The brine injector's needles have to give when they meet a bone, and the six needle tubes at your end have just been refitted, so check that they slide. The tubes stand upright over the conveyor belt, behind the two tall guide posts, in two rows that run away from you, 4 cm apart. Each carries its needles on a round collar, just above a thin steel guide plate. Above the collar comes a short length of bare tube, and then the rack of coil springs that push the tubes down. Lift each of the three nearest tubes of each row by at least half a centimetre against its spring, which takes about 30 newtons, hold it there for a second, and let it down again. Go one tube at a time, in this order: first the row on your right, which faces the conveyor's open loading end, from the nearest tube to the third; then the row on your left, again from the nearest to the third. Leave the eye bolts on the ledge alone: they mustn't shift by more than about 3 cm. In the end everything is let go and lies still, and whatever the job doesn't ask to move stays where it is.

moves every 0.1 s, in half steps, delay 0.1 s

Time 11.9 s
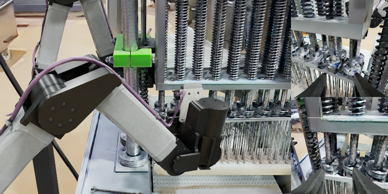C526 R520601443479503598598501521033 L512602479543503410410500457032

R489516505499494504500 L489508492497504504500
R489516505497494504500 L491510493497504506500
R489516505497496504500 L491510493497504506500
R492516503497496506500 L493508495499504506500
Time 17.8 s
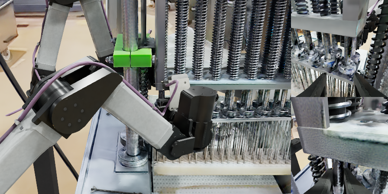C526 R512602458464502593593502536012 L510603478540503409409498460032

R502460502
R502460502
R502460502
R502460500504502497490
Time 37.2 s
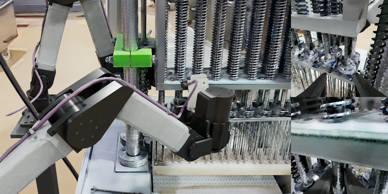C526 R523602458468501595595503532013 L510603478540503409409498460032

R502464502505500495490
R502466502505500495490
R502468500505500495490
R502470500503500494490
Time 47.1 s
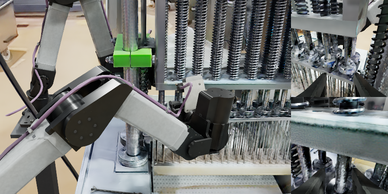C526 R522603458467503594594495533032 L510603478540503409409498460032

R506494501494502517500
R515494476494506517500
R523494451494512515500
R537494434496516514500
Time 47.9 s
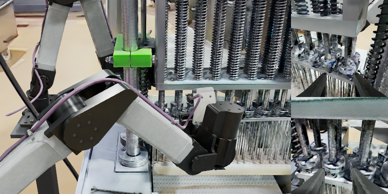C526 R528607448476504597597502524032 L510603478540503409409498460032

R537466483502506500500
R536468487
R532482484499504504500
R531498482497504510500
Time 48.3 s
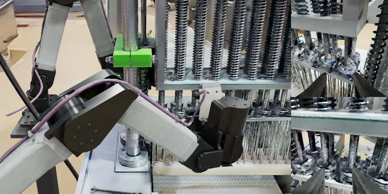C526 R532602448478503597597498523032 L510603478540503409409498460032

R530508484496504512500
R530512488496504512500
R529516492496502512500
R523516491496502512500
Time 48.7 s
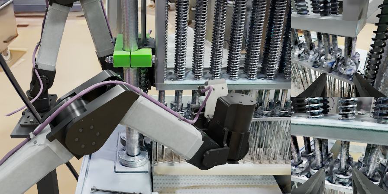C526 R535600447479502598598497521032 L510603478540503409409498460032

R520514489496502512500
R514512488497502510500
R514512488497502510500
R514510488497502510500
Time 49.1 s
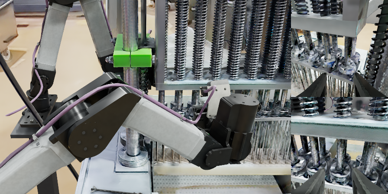C526 R536601447479503598598499521032 L510603478540503409409498460032

R514510488497502508500
R512510489499502508500
R507508493
R500504498
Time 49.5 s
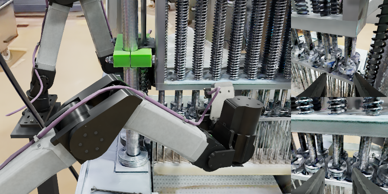C526 R538602446480503598598502520032 L510603478540503409409498460032

hold
R496492501
R496492501
R496494501
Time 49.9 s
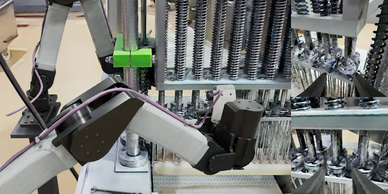C526 R538603446480503598598504520032 L510603478540503409409498460032

R498496502
hold
hold
hold
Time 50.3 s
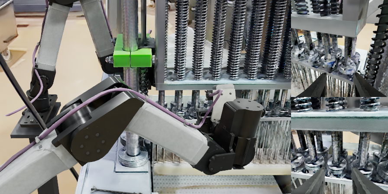C526 R538602446480503598598503520032 L510603478540503409409498460032

R493498519500496498500
R487498537500492498500
R490500531500494500500
R485510538498492502500
R483520538497492506500
R489518537497494506500
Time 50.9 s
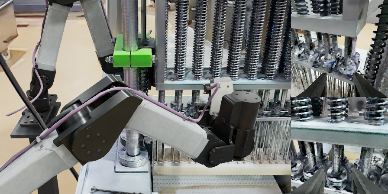C526 R537600450477502597597500523032 L510603478540503409409498460032

R489518533497494506500
R491516523495496505500
R493514519495496505500
R493514519497496506500
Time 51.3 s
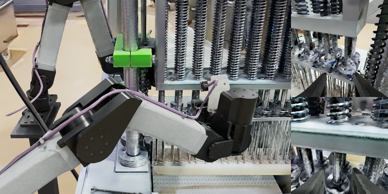C526 R536601454474502597597501526032 L510603478540503409409498460032

R493514521
R489518525497496504500
R489516523
R494512517
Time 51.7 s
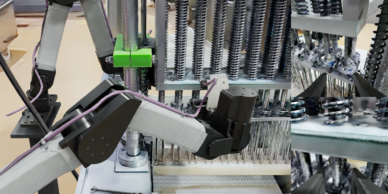C526 R535601456473502596596501527032 L510603478540503409409498460032

R496512512
R499514508
R499516506
R499516506
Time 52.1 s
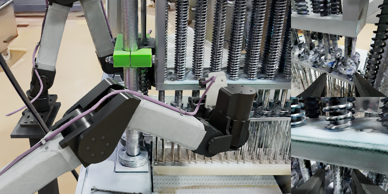C526 R534600457472502596596501528032 L510603478540503409409498460032

R499516506
R499514506
R499510506
R499502504
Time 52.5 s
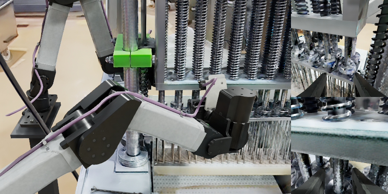C526 R534602458471503596596503528032 L510603478540503409409498460032

hold
R502496500
R502496498
R502496498
R502496498
R502496498
R502496498
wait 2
R502498498500500500468
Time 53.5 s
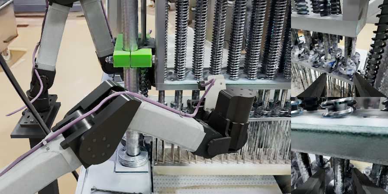C526 R534603458471503596596503529032 L510603478540503409409498460032

R500498498500500500468
R500498498500500500487
R500498500500500500489
R500500500500500502489
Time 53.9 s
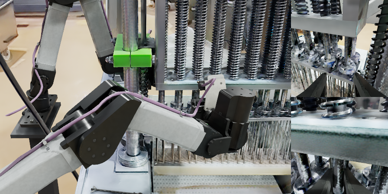C526 R534603458472503596596502528012 L510603478540503409409498460032

R500500500500500502489
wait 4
R500480500502500498490
R502462500506500499490
R502462500506500499490
R502462500
R500462500
R500460500
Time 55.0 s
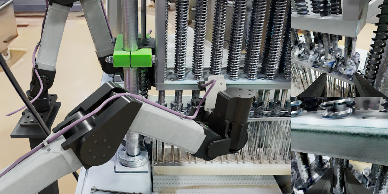C526 R534603458471502596596502529012 L510603478540503409409498460032

R500460500
R500460500
R500460500
R500460500
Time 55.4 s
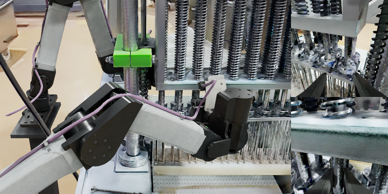C526 R534603458471502596596502529012 L510603478540503409409498460032

R500460500
R500460500
R500460500
R500462500
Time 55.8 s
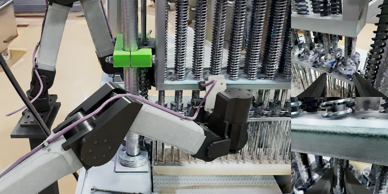C526 R534602458471502596596502529012 L510603478540503409409498460032

R500462500504500497490
R500462500
R500464500505500495490
R500466500505500495490
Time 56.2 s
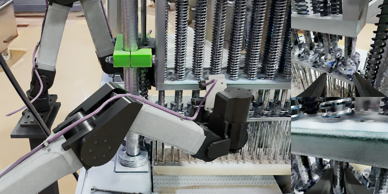C526 R534602458471501596596503529013 L510603478540503409409498460032

R500466500503500494490
R500468500503500494490
R500470500503500494490
R500470500503500494490
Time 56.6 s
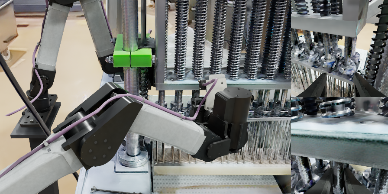C526 R534602458471501596596504529013 L510603478540503409409498460032

R500470500503500494490
R500470500503500494490
R500472500503500494490
R500472500503500494490
R500472500503500494490
R500474500503500494490
R500474500503500494490
R500474500503500494490
R500474500503500494490
R500474500503500494490
R500474500503500494490
R500474500503500494490
R500474500503500494490
R498448500510500485490
R498426500515500476490
R496408497520500470490
R494394497523500463490
R494398497523500463490
R494400497521500463490
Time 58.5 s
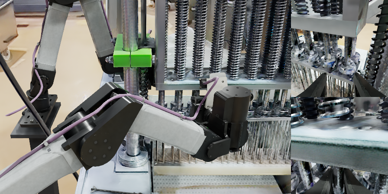C526 R534601458471500596596505529013 L510603478540503409409498460032

R496414497519500466490
R496426497516500470490
R498434498516500474490
R498442498513500476490
R498448498513500478490
R498454500511500479490
R498460500511500481490
R500466500508500483490
R500470500508500485490
R500470500508500485490
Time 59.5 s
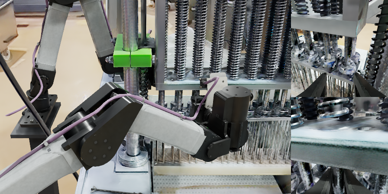C526 R534601458471500596596505529013 L510603478540503409409498460032

R500468500508500485490
R500468500508500485490
R500468500508500485490
R500468500508500485490
R500468500508500485490
R500468500508500485490
R500468500508500485490
R500468500508500485490
R500468500508500485490
R500468500508500485490
R500468500508500483490
R500468500508500485490
R500486500504500486490
R500500500501500490490
R500510500499500492490
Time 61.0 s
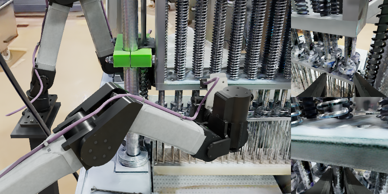C526 R534601458471501596596506529013 L510603478540503409409498460032

R500514500499500494490
R500514500499502494490
R500520500499502494490
R500526498499502494490
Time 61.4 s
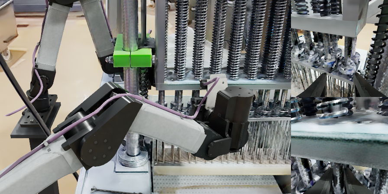C526 R534602458471502596595506529013 L510603478540503409409498460032

R500532498497502494490
R498538498497500494490
R498544500497500496490
R496546499
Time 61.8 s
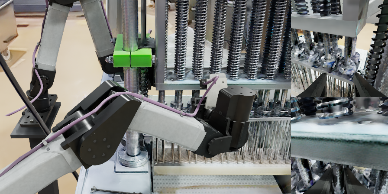C526 R534602458471503596596506529013 L510603478540503409409498460032

R498546498
R498546498
R498546498
R496546499
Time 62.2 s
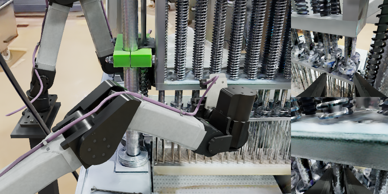C526 R534602458471503596596506529013 L510603478540503409409498460032

R496546499
R498544498
R498542498
R498540498
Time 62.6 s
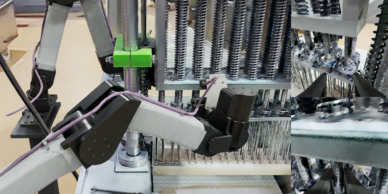C526 R534602458471503596596506529013 L510603478540503409409498460032

R496538499
R496538497
R496538499
R498536498
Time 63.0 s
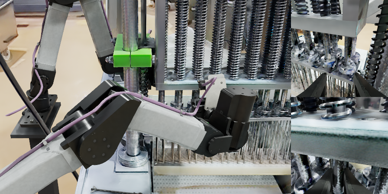C526 R534602458471503596596503529013 L510603478540503409409498460032

R496534499
R498534498
R498534500
R498534498
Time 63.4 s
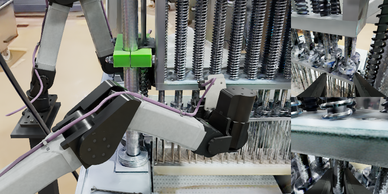C526 R534602458471503596596502529012 L510603478540503409409498460032

R498532500
R498532500
R498532500
R498530500
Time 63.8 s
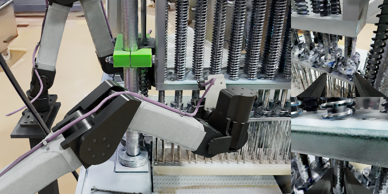C526 R534602458471503596596502529012 L510603478540503409409498460032

R498530500
R498530498
R498528498
R498528500
R498528500
R498528500
R500526498
R498526500
R498526500
R498526500
R500524498
R500524500
R498526500
R498524500
R500524500
R500524500
R500524498
R500512500
R502498500500500502490
R500498500500500502521
R502498500500500502521
R500498500499500504517
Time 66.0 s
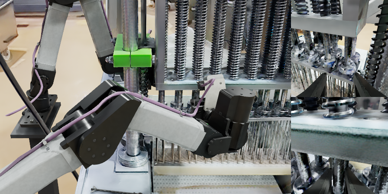C526 R534603458472503596596500528023 L510603478540503409409498460032

R504490503499500506500
R504490503499500508500
R504490501499500510500
R512490473499506510500 L506498473500510500500
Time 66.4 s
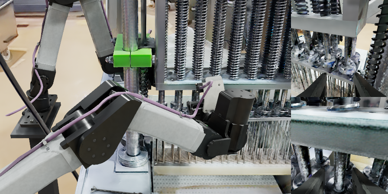C526 R534604458471503596596498529032 L510603478540503409409498460032

R519490450499510508500 L509496449500518500500
R517492452499510506500 L511496447500518500500
R522484442497512508500 L512502457500516502500
R522480444499510506500 L512510471499510506500
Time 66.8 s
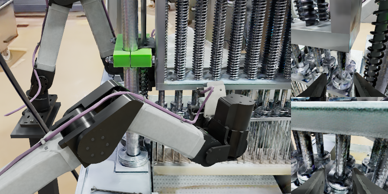C526 R535606454475503597597501525032 L511601471532503405405501468032

R514466454500508502500 L511512475499508506500
R511446463503506496500 L509510477499508506500
R508436471505506493500 L507510477499508504500
R505436478505504491500 L508508487499504504500
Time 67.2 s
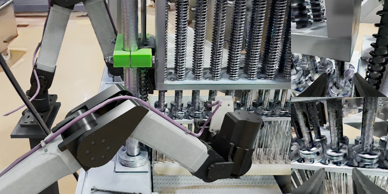C526 R538610447479504598598507520032 L512601467528503404404500472032

R504444482505502493500 L508510489499504504500
R506448483503502494500 L508508487499504504500
R507450481503502494500 L511508481499506504500
R505452478503504496500 L509508479499506504500
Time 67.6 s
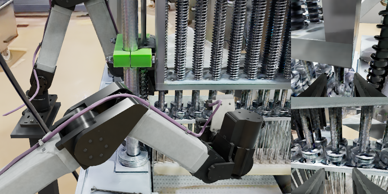C526 R538609445481504598598505519032 L512601465525503403403500475032

R505450480 L510508483499506506500
R502450484503502494500 L508510489499504506500
R503448490503500492500 L507510495499502506500
R501446492503500492500 L504510499
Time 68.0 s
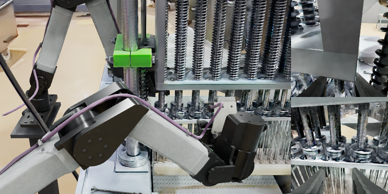C526 R539609443482504598598506518032 L513601462523503403403501477032

R501448494503500494500 L504508499
R501448492503500494500 L504508499
R501454494 L504508499
R501472494 L504508499
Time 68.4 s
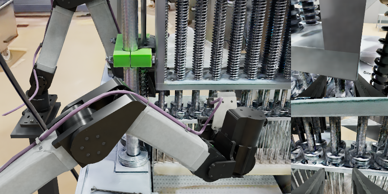C526 R539605443482504598598503518032 L513602462523503403403500477032

R499496496 L502506498
R498512500
R498514502
R498512502
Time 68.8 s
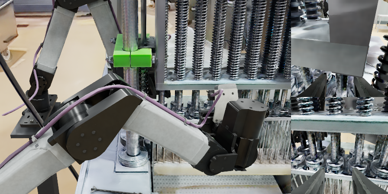C526 R539601442483503598598501517032 L513603462522503403403498478032

R498512502
R500512502
R500510502
R500510502
R500510502
R500510502
R500508502 L500500500500500500468
R500510502 L500500500500500500468
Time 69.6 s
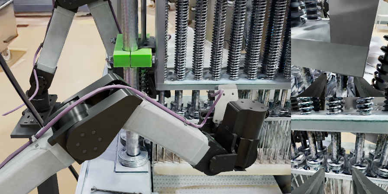C526 R539601442482503598598502518032 L513603462522503402402498478022

R500510502 L498498500500500500487
R500508500 L504498501500498500488
R500508500 L504498501500498500488
R500506500
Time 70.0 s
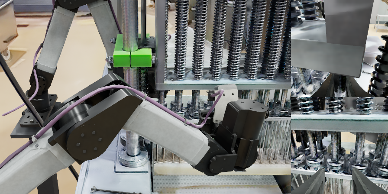C526 R539601442482503598598502518032 L513603462521503402402498479013

R500504500
hold
hold
hold
